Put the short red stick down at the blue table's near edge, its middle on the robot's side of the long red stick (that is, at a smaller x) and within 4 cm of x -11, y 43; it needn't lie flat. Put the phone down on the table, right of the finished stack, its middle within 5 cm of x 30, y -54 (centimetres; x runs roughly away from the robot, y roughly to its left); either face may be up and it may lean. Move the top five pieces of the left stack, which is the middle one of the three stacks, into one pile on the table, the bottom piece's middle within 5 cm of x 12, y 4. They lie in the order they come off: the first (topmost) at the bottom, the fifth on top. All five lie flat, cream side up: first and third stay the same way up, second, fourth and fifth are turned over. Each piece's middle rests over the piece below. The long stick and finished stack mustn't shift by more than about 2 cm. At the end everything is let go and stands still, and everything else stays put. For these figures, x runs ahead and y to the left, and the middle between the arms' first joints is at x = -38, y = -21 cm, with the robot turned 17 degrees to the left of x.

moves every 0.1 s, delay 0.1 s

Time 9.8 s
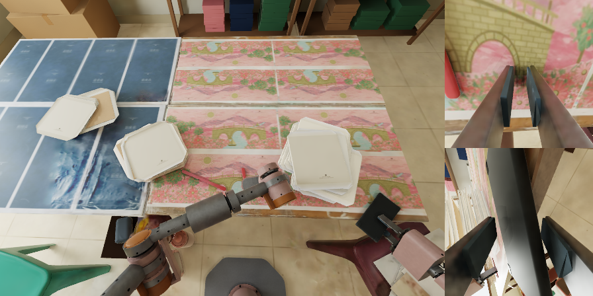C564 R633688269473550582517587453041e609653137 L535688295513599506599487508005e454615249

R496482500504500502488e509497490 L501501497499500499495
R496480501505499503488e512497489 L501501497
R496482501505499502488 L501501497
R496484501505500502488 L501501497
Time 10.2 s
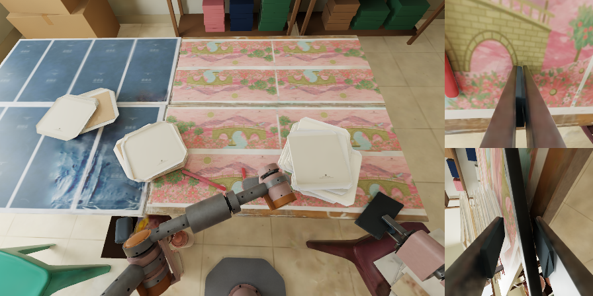C564 R633681268472544586515590459022e611652135 L535687295513599506599487508000e454615249

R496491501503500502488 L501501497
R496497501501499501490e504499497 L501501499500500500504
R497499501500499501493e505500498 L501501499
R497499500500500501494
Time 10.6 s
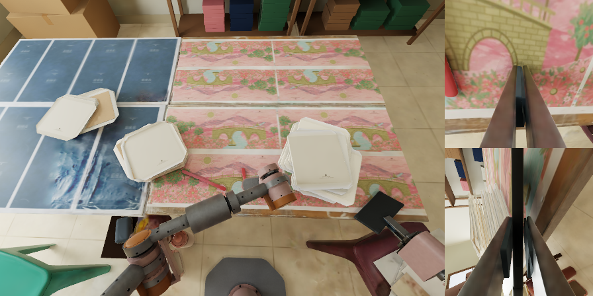C564 R633679269472541587514591461010e611652134 L535688294513599506599487508000e454615248

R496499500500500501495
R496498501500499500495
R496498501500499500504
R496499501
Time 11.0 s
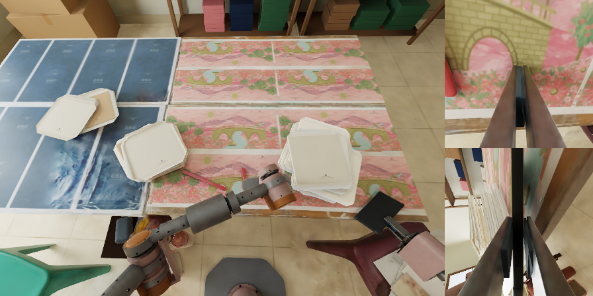C564 R633679268472542587514591461010e612652134 L535688294513599506599487508000e454615248

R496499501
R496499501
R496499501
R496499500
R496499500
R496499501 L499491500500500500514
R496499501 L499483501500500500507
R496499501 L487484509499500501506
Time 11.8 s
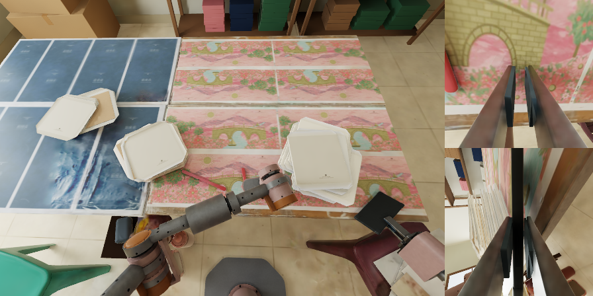C564 R633679268472542586515591461010e612652134 L535686293513599506599486507008e454615249

R496499501 L473488517498499502508
R496499500 L463495522498497503513e489501502
R496499500 L461499524497497503510e490502501
R497499500 L472507517498497502506
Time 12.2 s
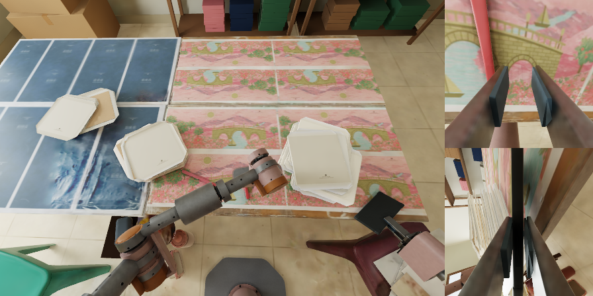C564 R633679268472542586515591461010e612652134 L524681301510599504599490509023e450613251

R498499501 L483515510
R498499501 L492515505
L498513500
L499508500499500500494
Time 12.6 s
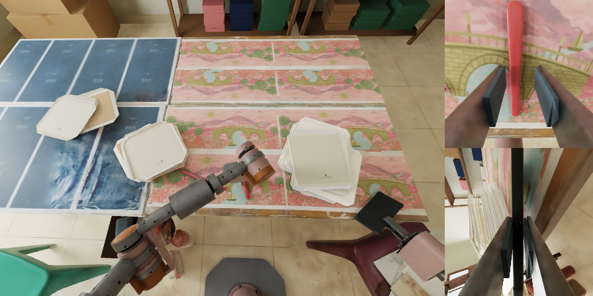C564 R633679268472542586515591461010e612652134 L518686305508600503599491512028e448614251

L499503500499500500494
L500501500500500500488
L501500500500500500488
L500500500500500500492
